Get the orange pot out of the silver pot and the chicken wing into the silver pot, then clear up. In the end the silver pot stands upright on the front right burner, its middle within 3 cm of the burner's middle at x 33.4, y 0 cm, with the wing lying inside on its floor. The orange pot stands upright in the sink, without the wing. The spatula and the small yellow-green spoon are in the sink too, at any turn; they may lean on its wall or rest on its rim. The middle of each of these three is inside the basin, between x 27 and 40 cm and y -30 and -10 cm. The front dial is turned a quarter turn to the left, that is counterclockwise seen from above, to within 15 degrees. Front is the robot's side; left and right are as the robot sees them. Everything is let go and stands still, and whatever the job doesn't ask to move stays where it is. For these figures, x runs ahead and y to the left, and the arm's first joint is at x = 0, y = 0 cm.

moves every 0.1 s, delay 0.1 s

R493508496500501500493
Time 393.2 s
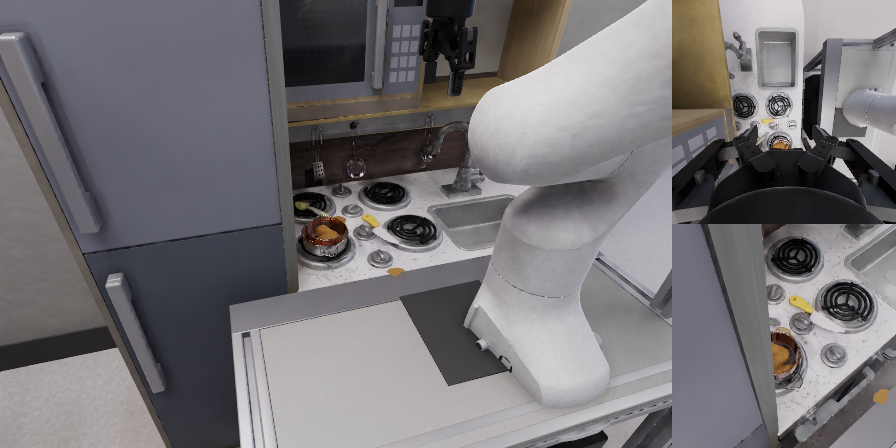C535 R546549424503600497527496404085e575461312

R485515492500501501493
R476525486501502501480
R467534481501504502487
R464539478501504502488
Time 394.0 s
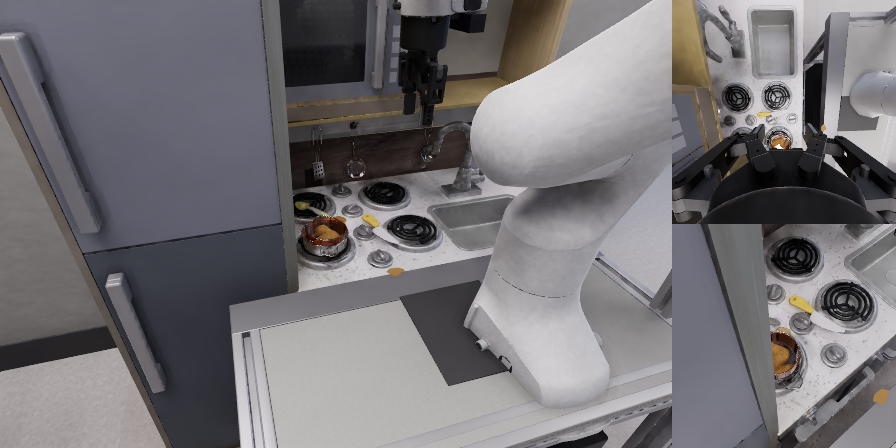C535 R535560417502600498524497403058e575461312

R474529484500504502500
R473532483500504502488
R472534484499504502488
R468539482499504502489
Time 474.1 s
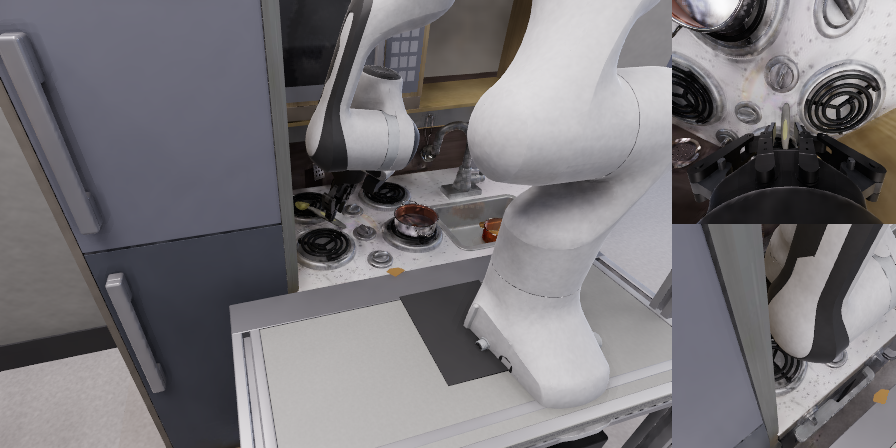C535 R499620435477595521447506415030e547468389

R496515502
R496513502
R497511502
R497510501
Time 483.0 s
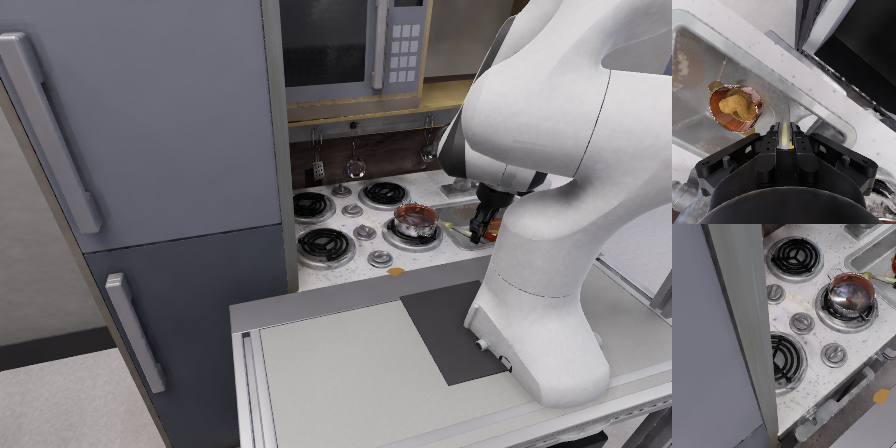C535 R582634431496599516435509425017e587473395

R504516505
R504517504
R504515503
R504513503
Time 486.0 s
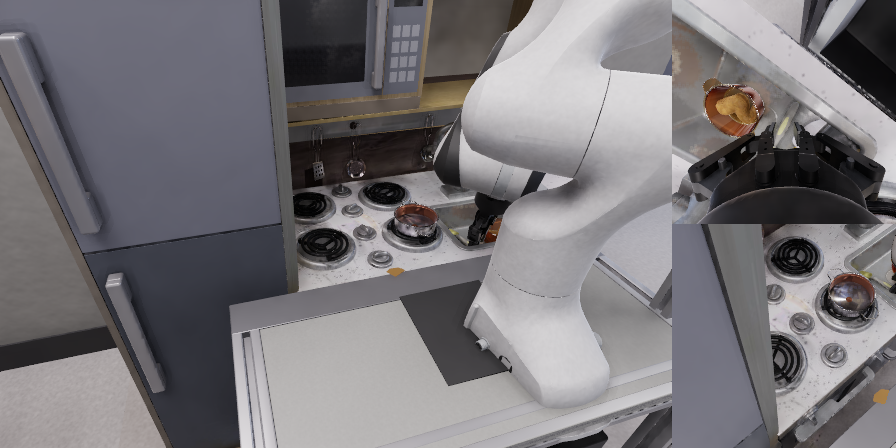C535 R583638432497598517437512424029e589479401

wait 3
R500495499
R500489498
R502478498494497500500
R504468499489493500500
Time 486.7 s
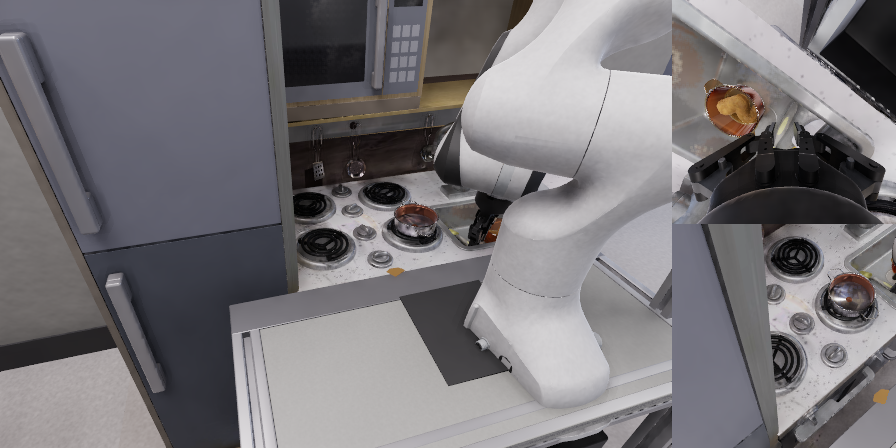C535 R583637432497599517437511423029e588477399

R509462505486488501500
R514458512486483501500
R521466518492481505500
R526477521497480509500
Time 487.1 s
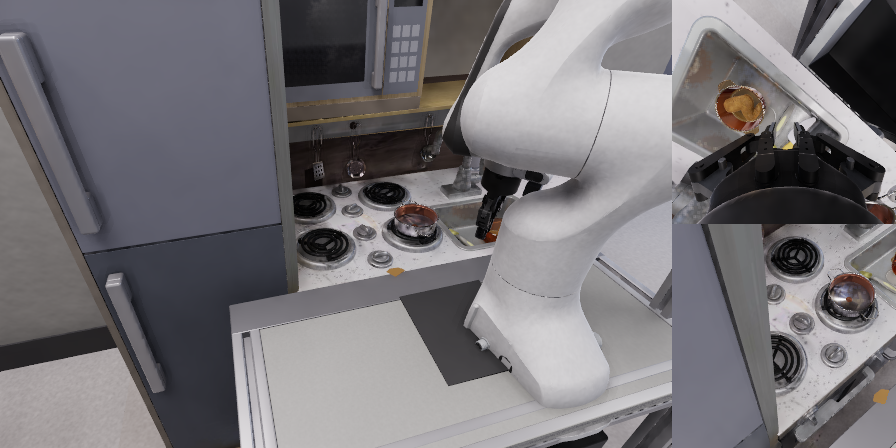C535 R585628432494600502444498417029e582467388

R533491520503481513500
R537502520506483517500
R536509521509484518500
R530513524510486518500
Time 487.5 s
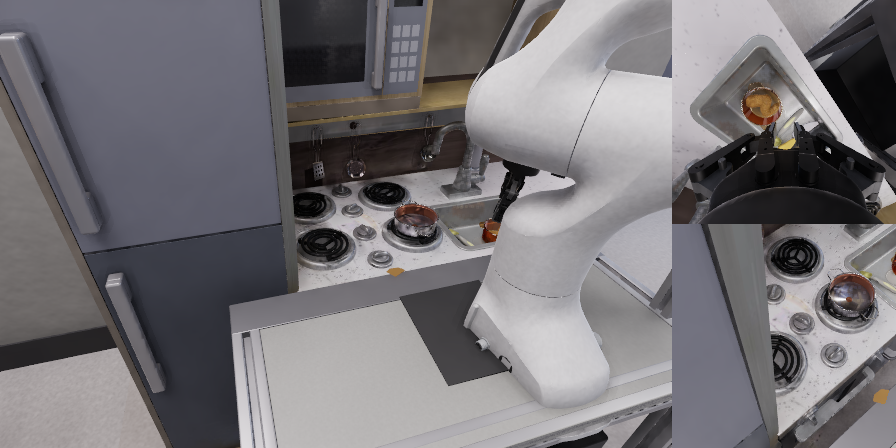C535 R595621435483599501461494408029e586463379

R521516525509488516500
R509521524507491513500
R501524523506493510500
R496525521505495508500
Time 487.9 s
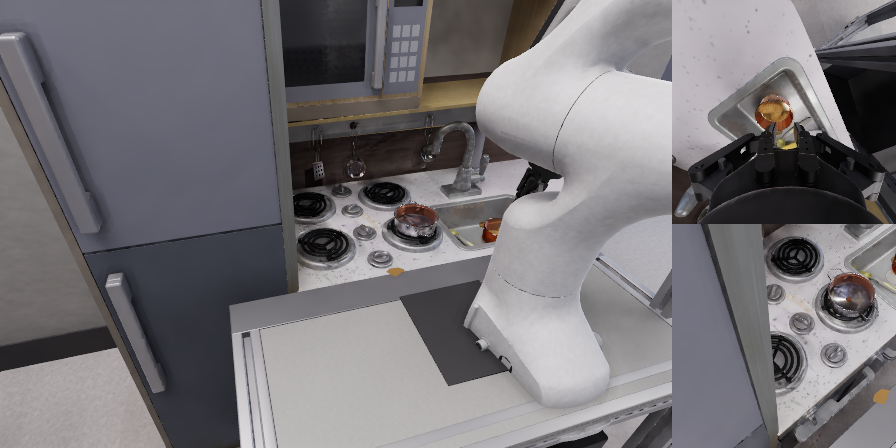C535 R603622438471596505471496404029e598466377

R495523518504496507500
R498521516504497506500
R500519515504498505500
R500519514504498504500
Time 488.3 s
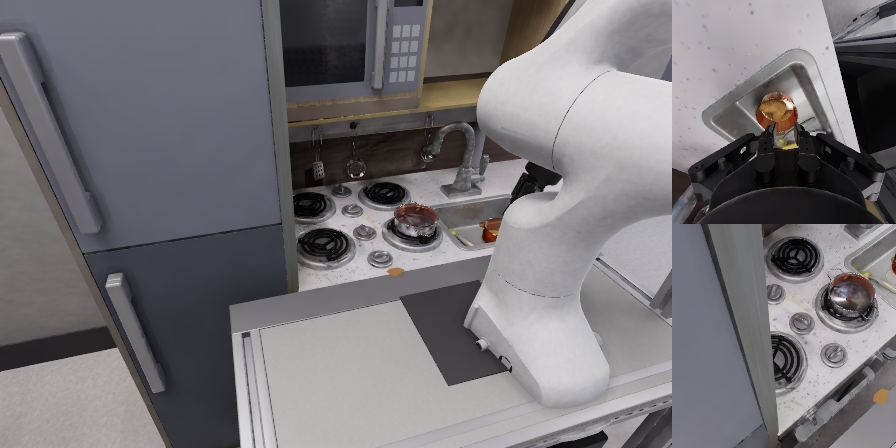C535 R601626440467594505474496403029e603470380

R499519513504499503500
R499517512504499502500
R500515512504499502500
R501513512504499501500
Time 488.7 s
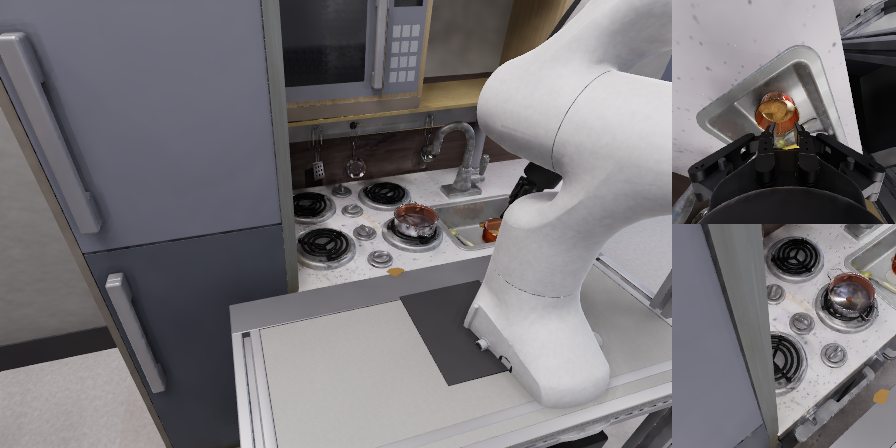C535 R600628440465594505475496403029e605472381

R502512513504499501500
R503511513504499501500
R502511512503499501500
R501511510503499502500
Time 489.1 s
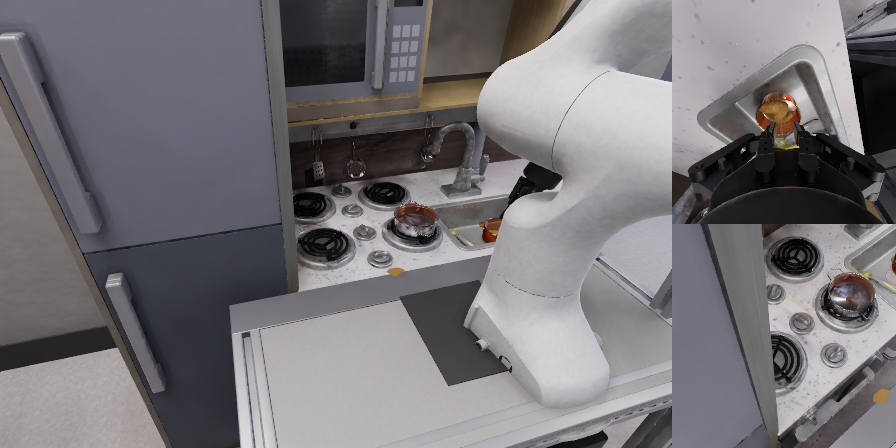C535 R601629441465594506475497403029e606473381

R499510506
R499507503
R499504500
hold
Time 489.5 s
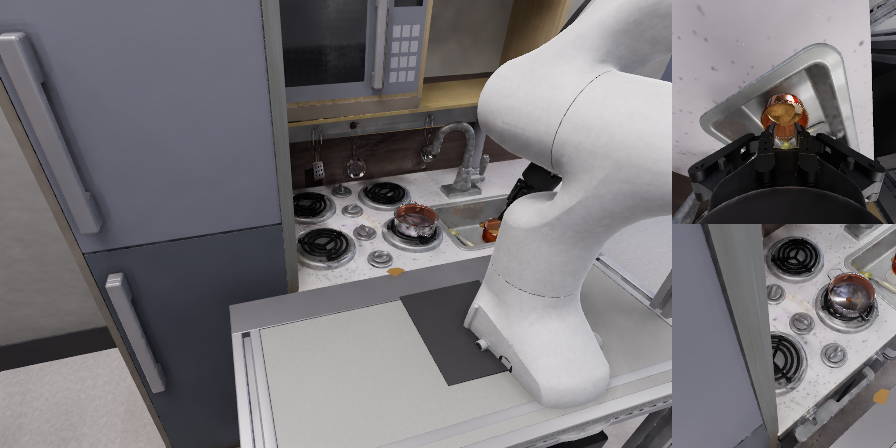C535 R601632443463593508476499403029e609476382

R500497499
R500496499
R500496499
R501496498
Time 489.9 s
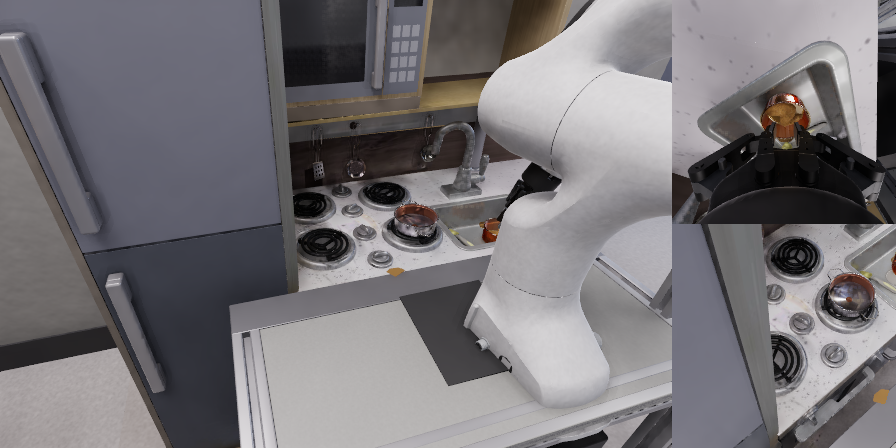C535 R601632444463592508476499403029e610476383

R501496498
R501496498
R501496498
R501497498
R500497497
R499498497
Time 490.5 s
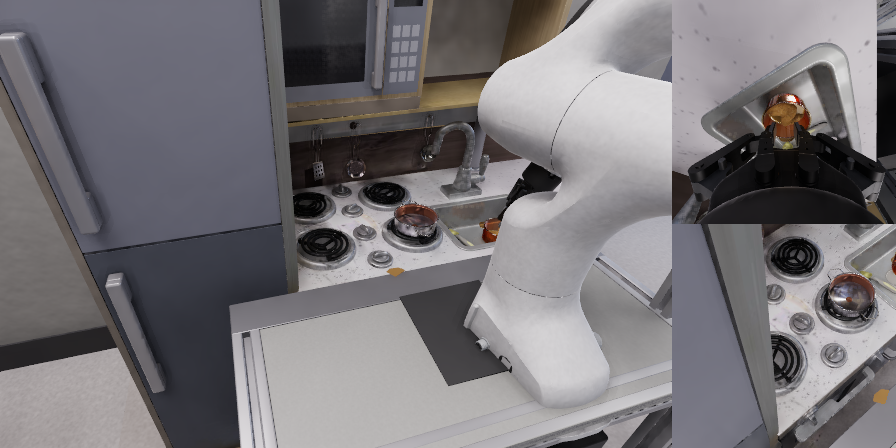C535 R601632444463593509476499403029e610476382

R498499496
R497500496
R498500496
R498500498
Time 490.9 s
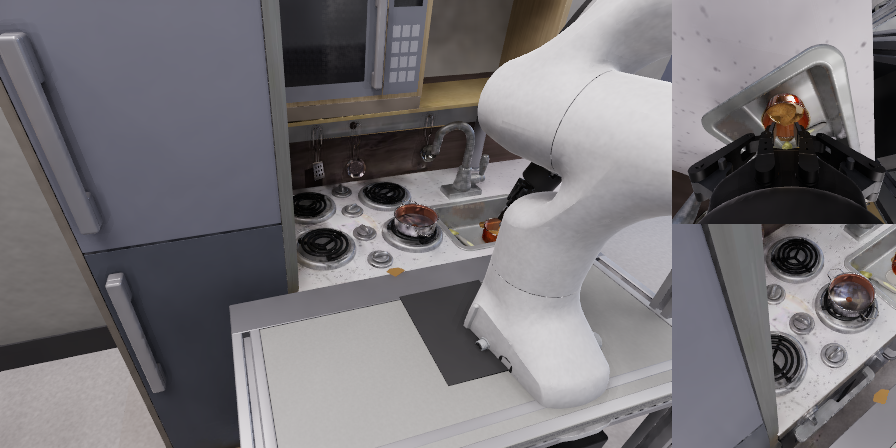C535 R601631443464593508476499403029e609476382

hold
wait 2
R498503500499501500500
R497505500
R496508500
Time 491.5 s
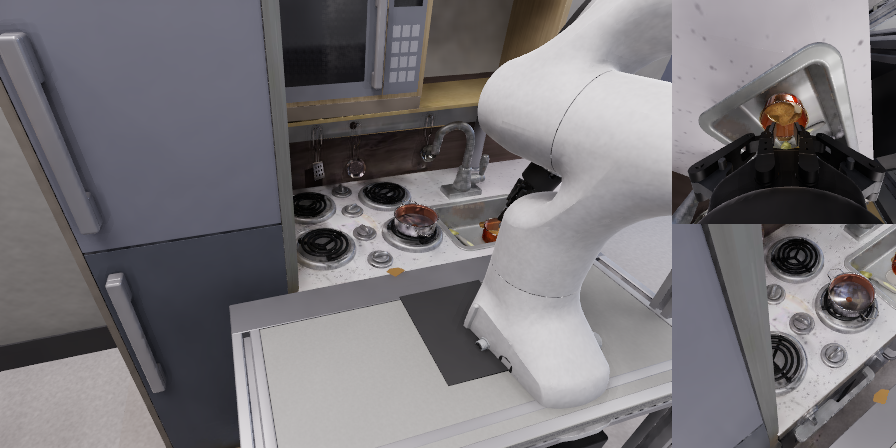C535 R601631443464593508476499403029e609475382

R496511500
R497512500
R497514501
R498516502
